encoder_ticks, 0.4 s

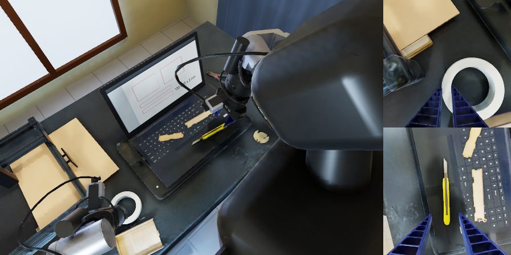R joints -32 -69 32 -124 -74 76 -112, 305 -194 107, 8 33 -94, 97 -25 0, 48. L joints -5 43 -6 -112 49 70 106, 369 259 28, 40 -29 -87, -59 -81 0, 17. Camera 71 207 845, 34 -37 -87, -73 -68 0
1684,1267,2412,632,1202,2917,770,48,1993,2541,1979,777,2605,2844,3250,17

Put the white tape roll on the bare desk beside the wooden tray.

1686,1264,2412,631,1208,2914,770,48,1997,2533,1973,790,2595,2826,3260,44
